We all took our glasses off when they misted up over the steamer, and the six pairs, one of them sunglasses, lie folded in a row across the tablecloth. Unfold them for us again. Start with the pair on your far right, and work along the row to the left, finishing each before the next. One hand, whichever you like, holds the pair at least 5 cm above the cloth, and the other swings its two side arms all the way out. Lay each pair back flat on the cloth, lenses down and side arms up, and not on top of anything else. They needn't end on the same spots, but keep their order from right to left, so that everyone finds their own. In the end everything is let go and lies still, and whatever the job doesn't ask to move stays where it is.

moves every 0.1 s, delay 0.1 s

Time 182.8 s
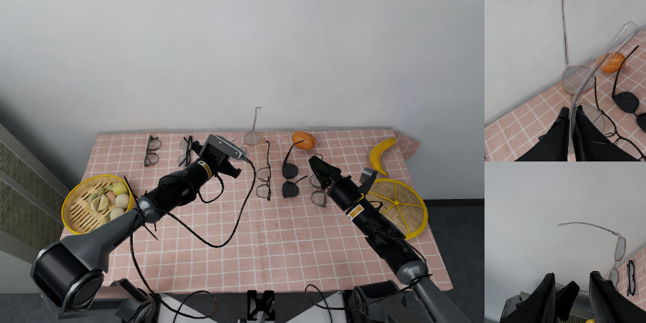C556 R542653351444496583526594522026 L490667373544543578581517444003

R502500502 L461555522498503506500
R501499501 L460555520499501504500
R501499501 L459554517501499502500
R501499501 L459554516502498500500
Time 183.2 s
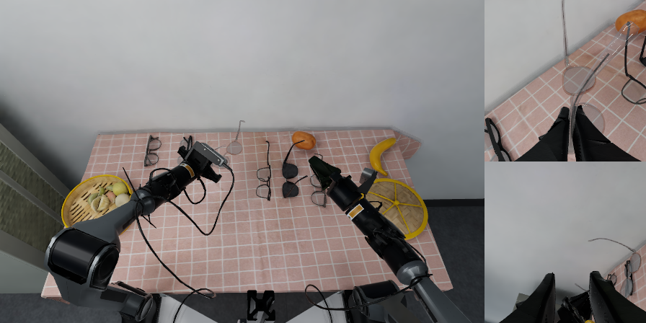C556 R542653351444497583526594521026 L476686379543550575578522441003

R501499501 L470552512503498499500
R502499501 L481549509504498499500
R502499501 L490538506504497499500
R502499501 L492527505504497500500
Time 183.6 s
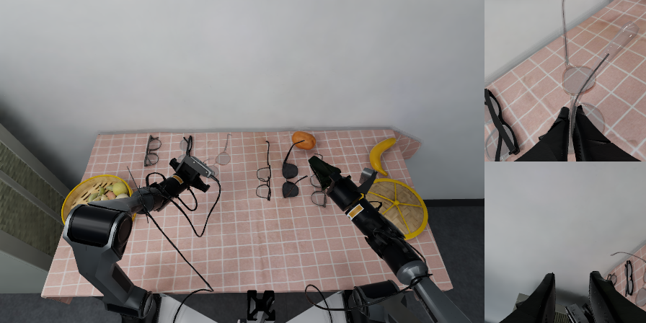C556 R542653351444497583526594521026 L467705381541551576578523442003

L494513505503497500500
L496505504503498499500
L497501504
L497500503
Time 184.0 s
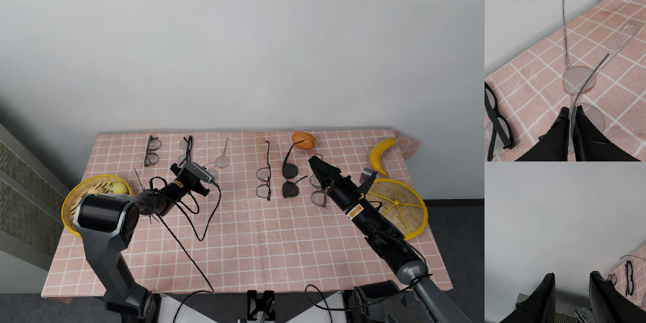C556 R542653351444497583526594521026 L466710381540549577579524443003

L497501503
L497501503
L497501502
L497501502
L497501503
L497501503
L497500503
L497500503
L497501503
L497501503
L497500503
L497500503
L497500503
L497500503
L497500503
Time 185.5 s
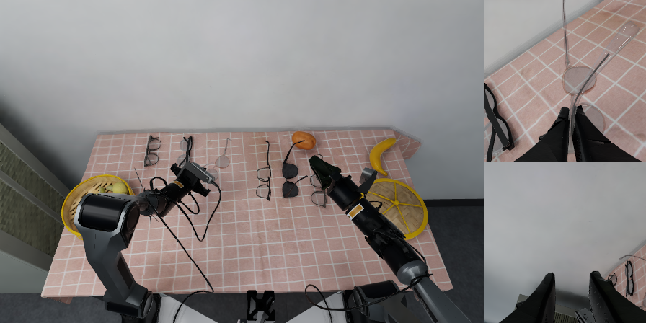C556 R543653352445497583525595520026 L466710381541549577579524443003

L497500502
L497501502
L498501501
hold
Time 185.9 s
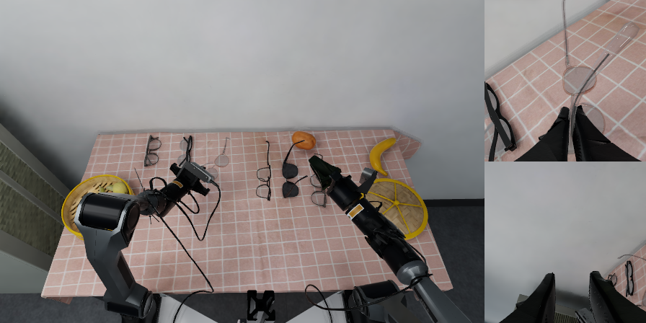C556 R543653352445497583525595520026 L465710382540548578580524444003

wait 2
R492479508511498494500 L500503500
R484457515522497487500 L500506500
R477440518531497481500 L500505500
R472434517534497480500 L500503499
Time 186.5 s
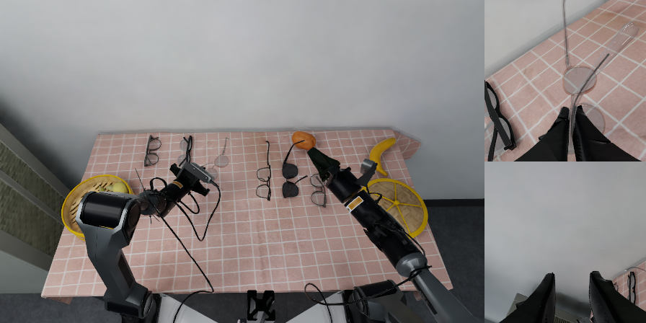C556 R541646355444491582533589532026 L465711382540548578580524445003

R469439520535499479500 L500501499500500500528
R466444524535501478500 L500500500500500500528
R461456531534503478500 L492488483499500500514
R457467537532505477500 L483476466
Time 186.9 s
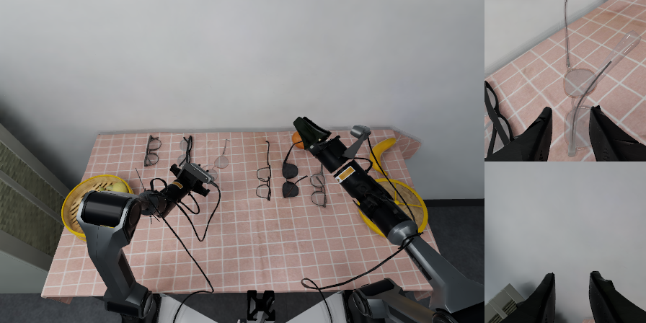C556 R530626364439476575551561561026 L465711382540547579580524445029

R453485541528506478500 L473471477497495502500
R452497543525506479500 L468472496495491504500
R451508541523507480500 L465482525491484506500
R450513540522507480500 L463488545490480506500
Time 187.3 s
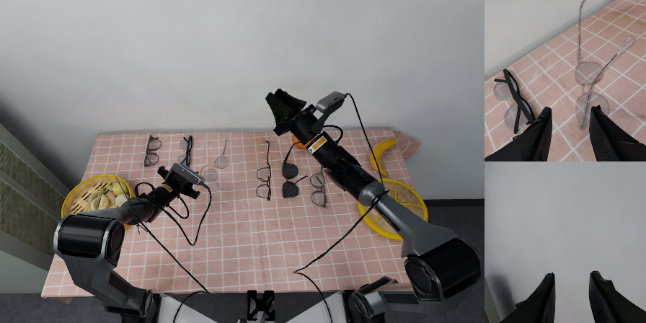C556 R515622380436470570566525571026 L457703377534551579583524449030

R466509524515504487500 L464492556488476505500
R483502509509502494500 L463498559485474504500
R494496498504500499500 L470506555479471500500
R497493496503499501500 L477510552476470497500
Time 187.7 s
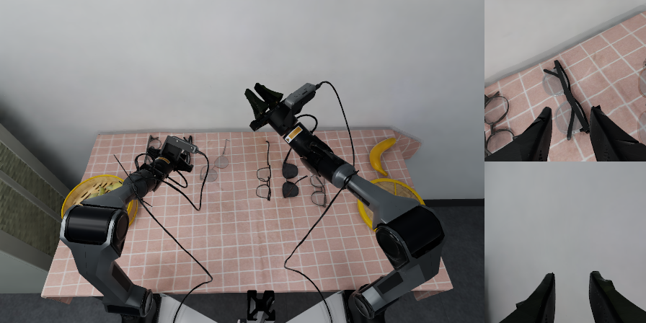C556 R505627389434471569571505570026 L444700395510562578592525469030

R497494496503499501500 L492516541472473493500
R497495496 L505520530470475489500
R497496496 L516531521472482488500
R497497496 L522539516475487489500
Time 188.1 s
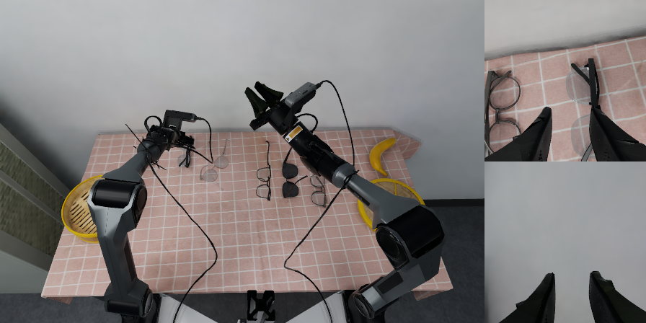C556 R505626388434470569572504570026 L440705411494581558599512493030

R497497496 L517530507484493493500
R498497497 L510515500491497497500
R498498497 L505501498497499499500
R498498497 L504494500
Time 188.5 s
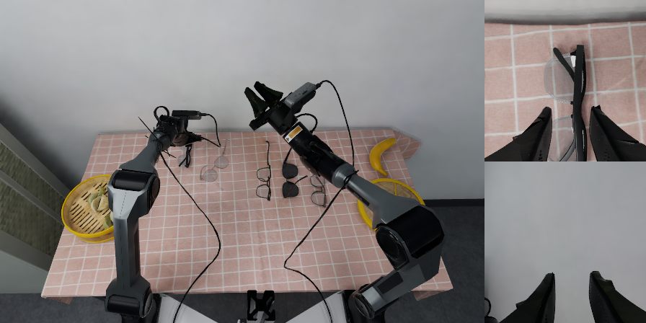C556 R505626388434469569571504570026 L444716414496591542600504500030

R498499497 L503494500
R499499498 L503495499
R499498498 L503495499
R499499498 L503495499
R499499498 L503495499
R499499498 L503495499
R499499498 L503495499
R499499498 L503495500
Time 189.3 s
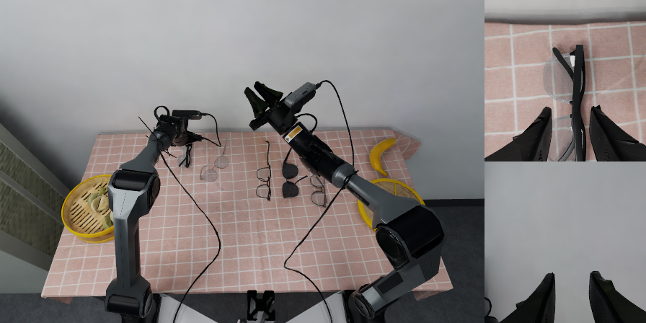C556 R505626388434469569571504570026 L444716414496591542600504500030

R499499498 L502495501
R499500498 L501496501
L500498500
hold
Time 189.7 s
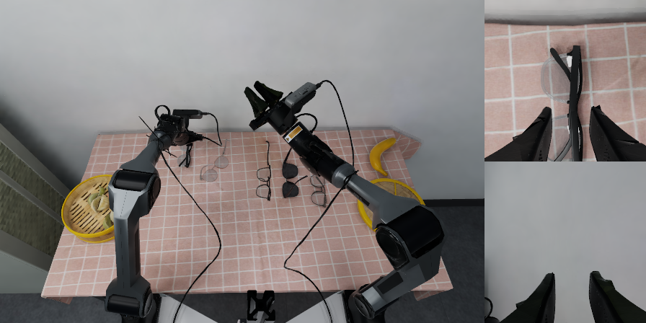C556 R504625388434468568571504570026 L445715414496591542600504500030

L499498500
hold
hold
hold
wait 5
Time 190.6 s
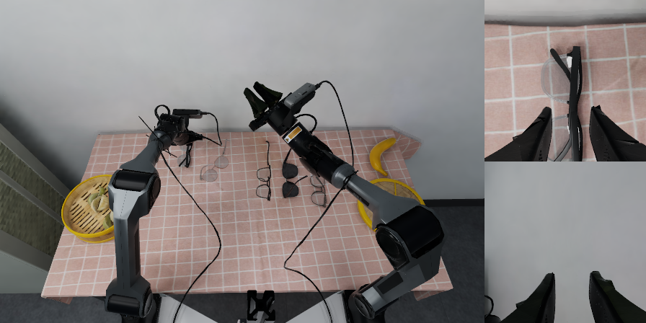C556 R504626388434468568571503570026 L445715414496591542600504500030

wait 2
L501512505
L502523510
L502533515
L501539518
L501531515
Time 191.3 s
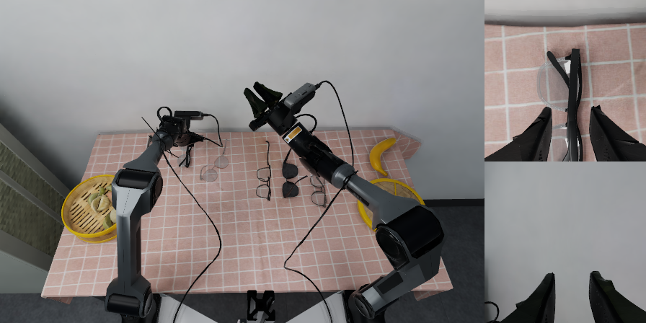C556 R504626388434468568571503570026 L446720417497591542600504500030

L500522512
L500514510
L500512510
L500510508
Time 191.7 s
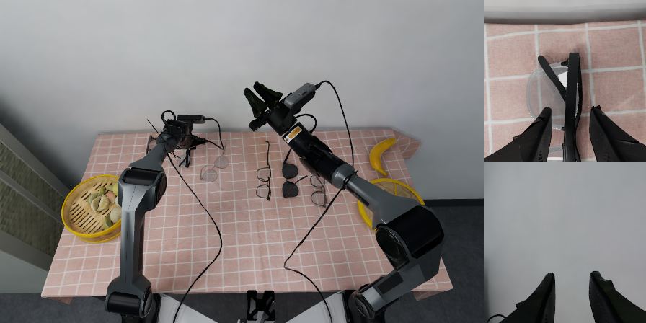C556 R504626388434468568571503570026 L446727419497591541600504500030

L500508505
L500506504
L500504504
L500504503501500499478
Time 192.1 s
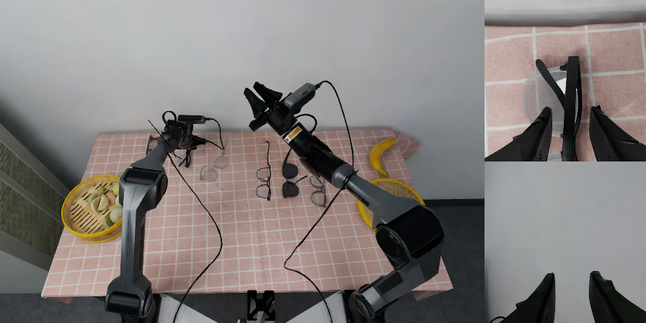C556 R504626388434468568571503570026 L446728420497591541600503500030

L500505503501500499478
L499505503500500500491
L499505502
L499505502
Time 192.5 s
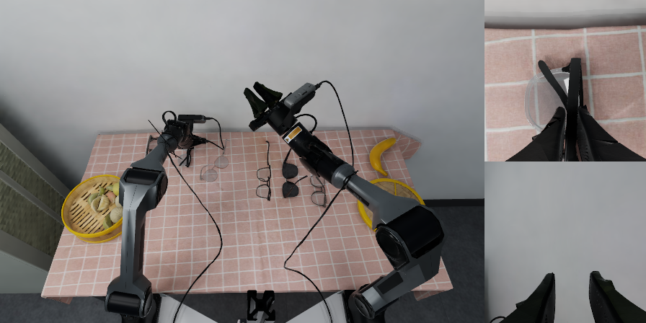C556 R504626388434468568571503570026 L446728420497591542600503500010

L498506501
R504522500497501498506 L500483500500497498500
R508544499494503496506 L502460499501494495500
R512561497492505494500 L509444497502483484500
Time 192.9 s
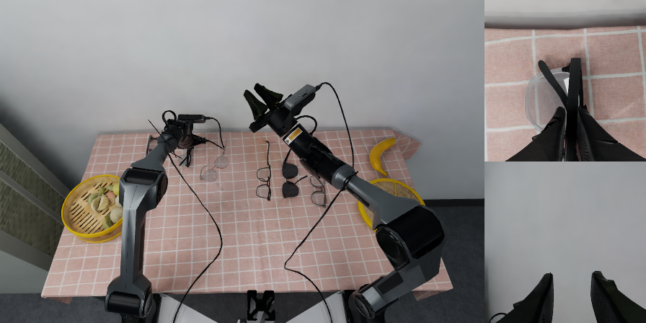C556 R505629387434470569571504570030 L446727420497591541600502501010

R515565496492506494500 L516434496504473474500
R517564495493506493500 L521438494504467467500
R518562495493506493500 L522445492502465464500
R502547513494505494500 L521452489499465462500
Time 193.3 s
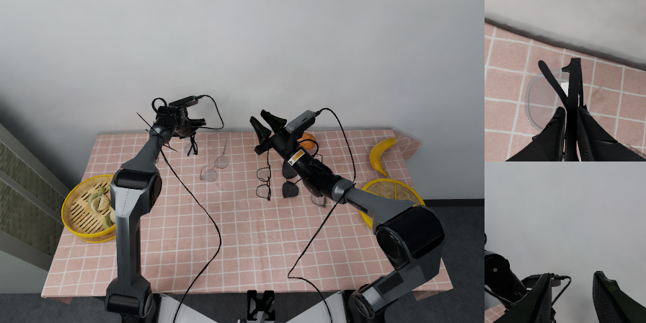C556 R509650384436481574575504566031 L452706419509588547593476528010

R488532531496505495500 L521456487497466461500
R487515528498503498500 L520458486495467461500
R492507516 L521457486495467461500
R497505506 L522457486494468460500
